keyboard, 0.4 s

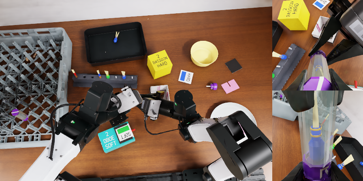R -9 786 269, -92 18 35, 22 -50 84, 29. L -38 721 239, 52 70 49, 50 22 -84, 26. Camera 915, -1 93 36, 100 1 0

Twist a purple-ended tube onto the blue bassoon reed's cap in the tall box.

R> z40 L> s1 e1 j1 x26
